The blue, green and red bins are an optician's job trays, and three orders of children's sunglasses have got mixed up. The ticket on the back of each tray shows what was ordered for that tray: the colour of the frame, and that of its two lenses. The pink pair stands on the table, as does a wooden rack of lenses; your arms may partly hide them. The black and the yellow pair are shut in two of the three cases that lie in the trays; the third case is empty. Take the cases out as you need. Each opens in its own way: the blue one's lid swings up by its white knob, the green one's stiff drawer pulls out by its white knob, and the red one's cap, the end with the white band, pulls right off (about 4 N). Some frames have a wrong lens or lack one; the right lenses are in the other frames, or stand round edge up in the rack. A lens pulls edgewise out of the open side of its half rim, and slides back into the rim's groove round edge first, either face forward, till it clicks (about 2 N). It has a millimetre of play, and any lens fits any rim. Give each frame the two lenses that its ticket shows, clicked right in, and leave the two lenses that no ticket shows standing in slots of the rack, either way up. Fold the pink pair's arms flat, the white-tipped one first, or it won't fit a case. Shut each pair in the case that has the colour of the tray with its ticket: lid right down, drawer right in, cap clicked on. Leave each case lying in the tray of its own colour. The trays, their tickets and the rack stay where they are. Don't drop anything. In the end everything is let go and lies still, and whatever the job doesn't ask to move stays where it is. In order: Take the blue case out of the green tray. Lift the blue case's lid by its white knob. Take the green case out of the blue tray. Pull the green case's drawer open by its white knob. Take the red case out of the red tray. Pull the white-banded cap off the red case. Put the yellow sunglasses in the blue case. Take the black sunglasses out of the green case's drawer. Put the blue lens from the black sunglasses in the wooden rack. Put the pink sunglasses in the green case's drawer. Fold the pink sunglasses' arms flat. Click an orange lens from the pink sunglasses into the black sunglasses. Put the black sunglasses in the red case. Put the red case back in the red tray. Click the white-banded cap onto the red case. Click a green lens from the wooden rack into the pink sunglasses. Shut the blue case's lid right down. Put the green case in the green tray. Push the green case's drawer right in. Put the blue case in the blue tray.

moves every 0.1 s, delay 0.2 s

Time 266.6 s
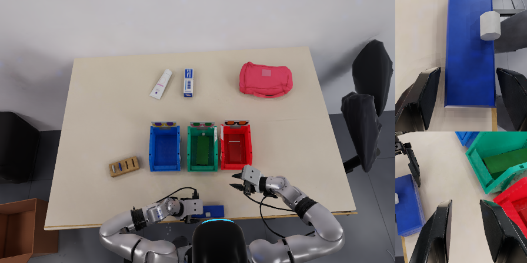C566 R529730304418553524531506595027e585684259 L502757282564577501503499400054e436711262

L505504500
L503502500500501501460
L502500500500501500460
L502499499500501500460
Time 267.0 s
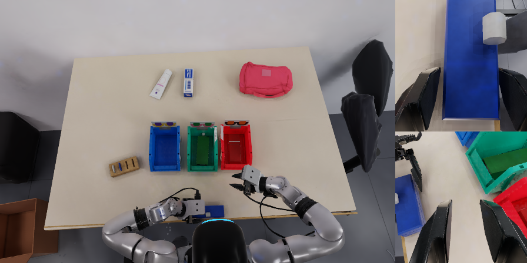C566 R529730304418553524531506595027e585684259 L503759282564577501503499400043e437712262

L502499499500501500460
L502499499500501500460
hold
hold
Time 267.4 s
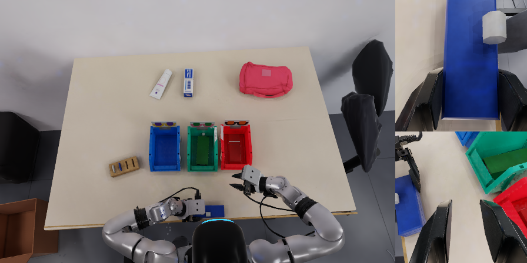C566 R529730304418553524531506595027e585684259 L503759282564577501503499400043e438712263

hold
hold
L501492499
L500485499
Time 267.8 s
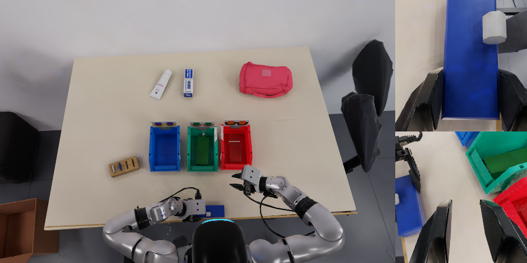C566 R529730304418553524531506595027e585684259 L503759282564577501503499400043e438712263

L496473509500494499490
L492465519502488498490
L485464534502479497490
L481465543503473496490
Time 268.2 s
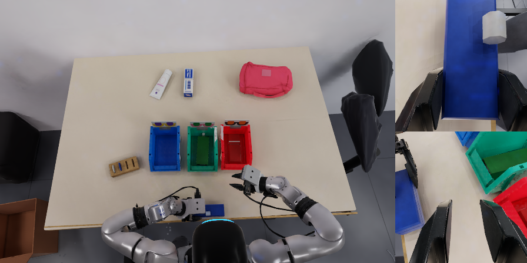C566 R529730304418553524531506595027e585684259 L502754283563578503507499400043e437710263

L478466551503468496490
L476466552503467497490
L474466552503467497490
L473467552503467496490
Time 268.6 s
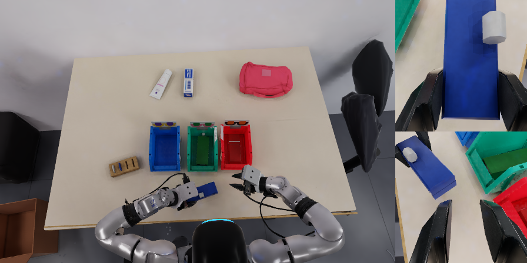C566 R529730304418553524531506595027e585684259 L495743297560576525537501407043e435705262

L472475547503466496490
L473482543503466496490
L474492536503467496490
L474498532504467496490
